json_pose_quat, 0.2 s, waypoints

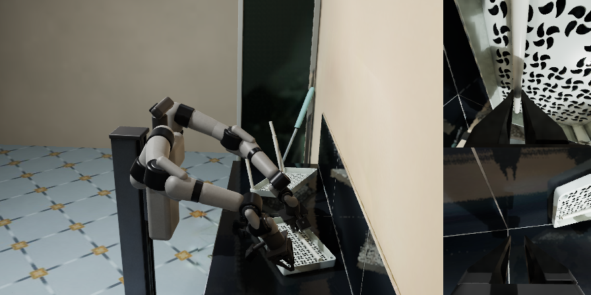R 541 -392 124, 52 8 -85, 1 99 11, 25. L 561 -11 29, 15 19 -97, -88 -43 -22, 14. Base. Camera 501 -1551 925, -14 93 -34, 99 15 0
{"right": {"position": [0.541, -0.392, 0.124], "rotation": [0.268, 0.019, 0.962, 0.049], "gripper": 0.025}, "left": {"position": [0.561, -0.011, 0.029], "rotation": [0.122, -0.845, 0.520, -0.015], "gripper": 0.014}, "base": [0.000, 0.000, 0.000]}

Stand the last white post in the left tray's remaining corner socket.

{"left": {"position": [0.562, -0.010, 0.029], "gripper": 0.000}}
